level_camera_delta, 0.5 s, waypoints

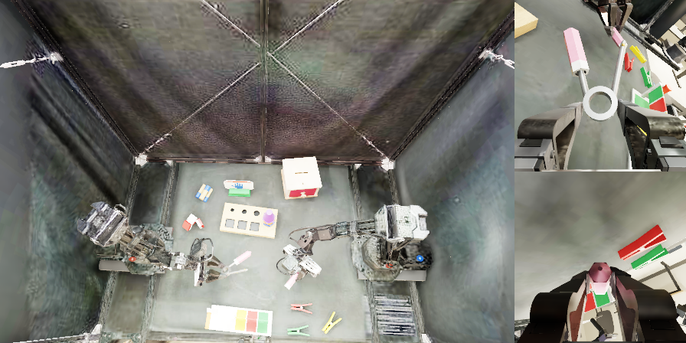R 130 1169 129, -28 74 -61, 71 -27 -65, 21. L -138 1148 147, 92 39 -11, 13 -54 -83, 38. Camera 1239, -1 90 44, 100 1 0

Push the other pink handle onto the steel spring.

R433418526480554463479 L500500500500500500462
